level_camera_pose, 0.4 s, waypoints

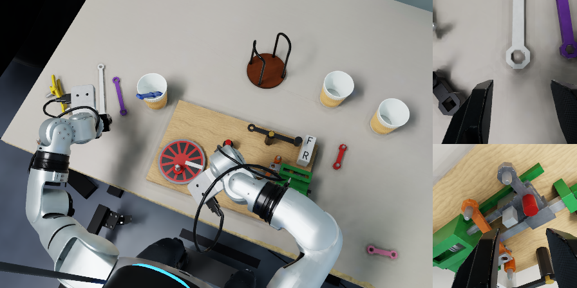R 43 833 216, 14 98 11, -53 -2 85, 33. L -283 893 371, -7 87 49, 99 0 13, 43. Camera 944, 0 94 33, 100 0 0
R511708304514598511447498585033 L429723343493587549599500513043

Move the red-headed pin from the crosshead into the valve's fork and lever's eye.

R509707306516598508466498594033 L429723343493587549599501513044
